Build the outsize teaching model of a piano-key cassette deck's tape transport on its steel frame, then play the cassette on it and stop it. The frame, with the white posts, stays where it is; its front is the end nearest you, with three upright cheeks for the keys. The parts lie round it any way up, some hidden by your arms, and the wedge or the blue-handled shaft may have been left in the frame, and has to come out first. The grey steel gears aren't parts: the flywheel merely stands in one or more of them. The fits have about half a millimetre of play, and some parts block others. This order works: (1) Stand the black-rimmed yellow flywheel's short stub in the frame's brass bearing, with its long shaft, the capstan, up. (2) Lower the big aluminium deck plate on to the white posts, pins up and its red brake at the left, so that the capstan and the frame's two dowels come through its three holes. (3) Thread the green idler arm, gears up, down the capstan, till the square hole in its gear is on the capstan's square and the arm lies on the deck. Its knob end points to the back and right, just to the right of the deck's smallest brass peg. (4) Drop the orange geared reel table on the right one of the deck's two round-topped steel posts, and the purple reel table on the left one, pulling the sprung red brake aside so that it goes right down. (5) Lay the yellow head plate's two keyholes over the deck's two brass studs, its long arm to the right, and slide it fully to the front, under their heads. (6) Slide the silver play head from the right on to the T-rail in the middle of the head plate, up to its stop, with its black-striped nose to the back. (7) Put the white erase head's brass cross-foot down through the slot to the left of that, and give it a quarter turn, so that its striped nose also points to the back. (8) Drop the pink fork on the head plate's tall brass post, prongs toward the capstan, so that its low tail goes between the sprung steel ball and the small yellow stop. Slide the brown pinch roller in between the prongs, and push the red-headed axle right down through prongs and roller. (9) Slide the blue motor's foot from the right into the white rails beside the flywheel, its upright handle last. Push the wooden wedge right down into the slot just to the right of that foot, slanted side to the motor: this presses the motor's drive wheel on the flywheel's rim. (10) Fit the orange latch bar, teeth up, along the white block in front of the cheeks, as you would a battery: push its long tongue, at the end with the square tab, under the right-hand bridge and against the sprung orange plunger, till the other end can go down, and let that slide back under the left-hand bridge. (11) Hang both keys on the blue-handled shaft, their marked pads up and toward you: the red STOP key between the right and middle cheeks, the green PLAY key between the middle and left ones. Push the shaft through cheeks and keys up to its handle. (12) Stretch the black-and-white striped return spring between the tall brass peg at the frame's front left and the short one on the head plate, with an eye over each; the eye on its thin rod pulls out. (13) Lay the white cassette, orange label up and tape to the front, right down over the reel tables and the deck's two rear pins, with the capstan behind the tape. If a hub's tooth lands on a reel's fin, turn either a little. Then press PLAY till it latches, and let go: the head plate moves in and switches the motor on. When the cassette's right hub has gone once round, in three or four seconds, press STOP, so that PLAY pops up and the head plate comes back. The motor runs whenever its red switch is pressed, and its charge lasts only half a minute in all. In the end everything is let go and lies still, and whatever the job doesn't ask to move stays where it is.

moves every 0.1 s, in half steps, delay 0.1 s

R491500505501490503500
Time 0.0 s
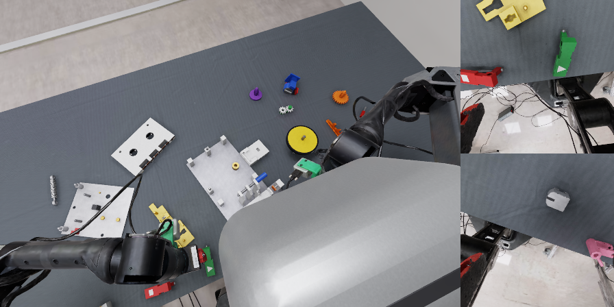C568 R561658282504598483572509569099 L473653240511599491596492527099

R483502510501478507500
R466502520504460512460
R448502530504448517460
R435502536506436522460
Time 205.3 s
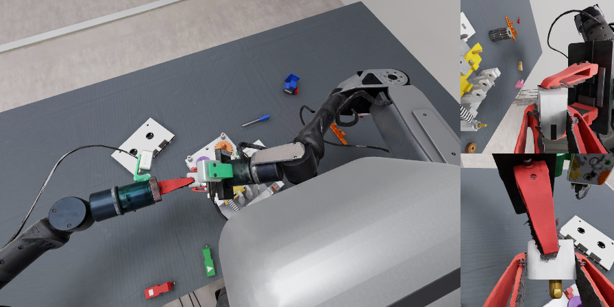C568 R478626286410543499491483598033 L479626286591521536529406483020

L504498506498498499517
L505498504
L504498502
hold
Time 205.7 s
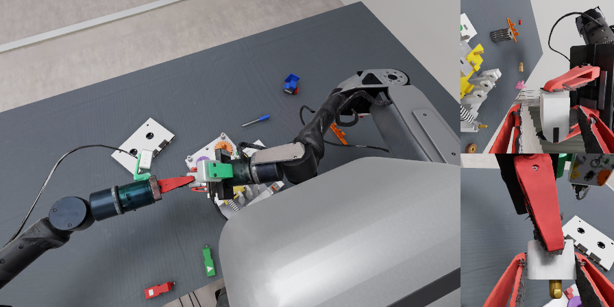C568 R477626286410543499491483598033 L479626287590522537529406484039

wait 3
L500500500501498509500
L500500500499498519500
L501496498502496527500
L500496500502496531500
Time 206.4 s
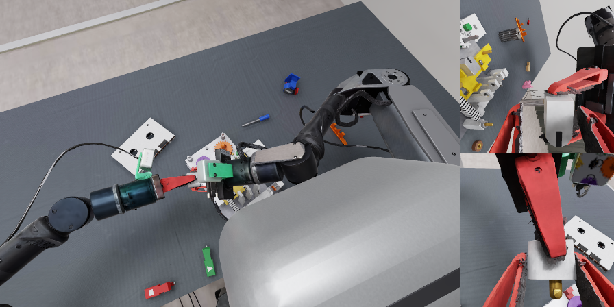C568 R477626286410543499491483598033 L479627288587530538537408487039

L501494498501496533500
L499494497501496535500
L500496496502494538500
L500498496502494542500
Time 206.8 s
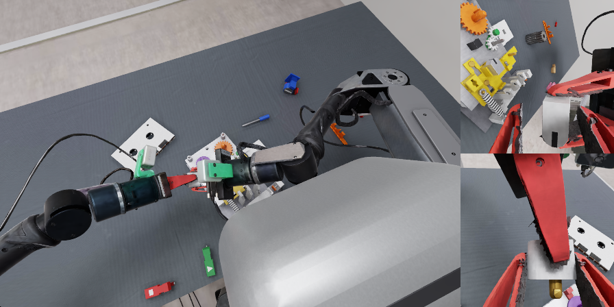C568 R477626286410543499491483598033 L478627288576550542558419491039

L502496496503498534500
L503496499503500525500
L501500498501498513500
L503498497
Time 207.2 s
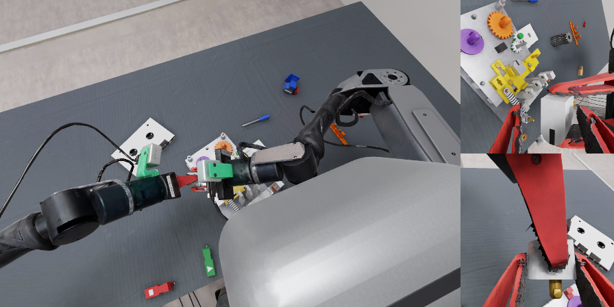C568 R477626286410543499491483598033 L478626288562564544574433493039

L501500498499502502461
L498500499500502500461
L498502499499500502475
L498502499501500503476
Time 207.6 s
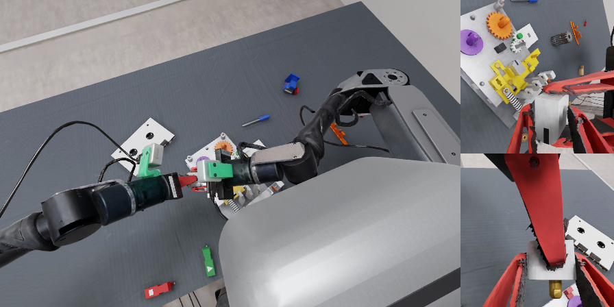C568 R478626286410543499491483598033 L479626288562564544574433493024

L498502499499500502476
L496502498500500500476
hold
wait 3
L498500499500500500514
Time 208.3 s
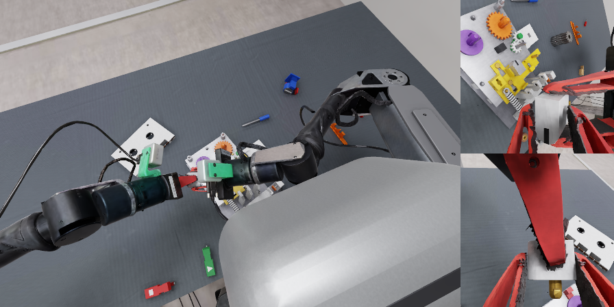C568 R478626286410543499491483598033 L479626288562564544574434493024

L500500500500500500514
L500500500500500500512
hold
hold
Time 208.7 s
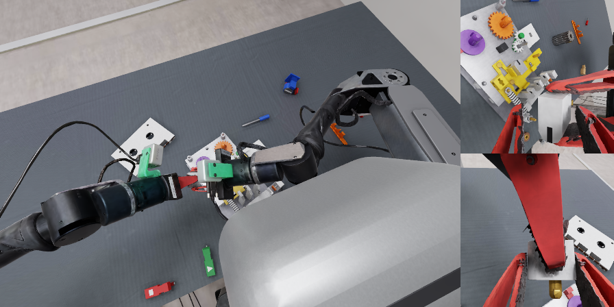C568 R478626286410543499491483598033 L478626287562565544575434492037

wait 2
L502500501499502491500
L502500501501502483500
L499502502499502471500
L497502501498504462500
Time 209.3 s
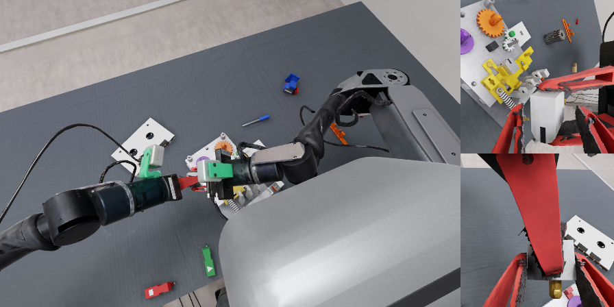C568 R478626286410543499491483598033 L480626287569559543568428489037

L495504502496504462500
L495506502498502464500
L497504503497500471500
L497504501497500477500
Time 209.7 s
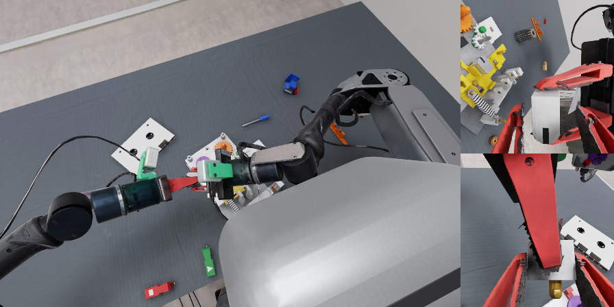C568 R478626286410543499491483598033 L481626287583540539548413486037

L497502501498500488500
L497502503
L497500501500500500462
L497500501500500500463
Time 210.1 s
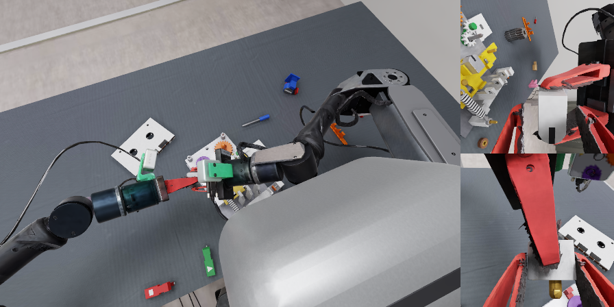C568 R478626286410543499491483598033 L481626287586534538541410487030

L499500502500500500477
L499500502500500500482
L499500502500500500482
L499500502500500500482
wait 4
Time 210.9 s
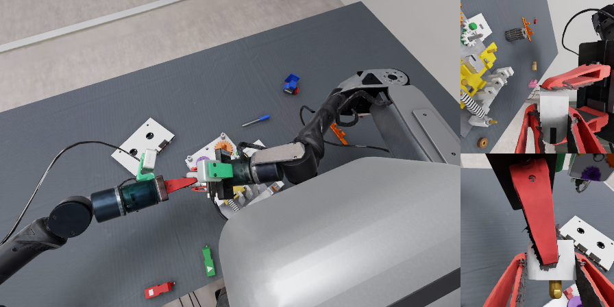C568 R477626286410543499491483598033 L481626287586534538541410487018

R500502500500500500514
R500500500500500500512
R500500500500500500507
L503498497
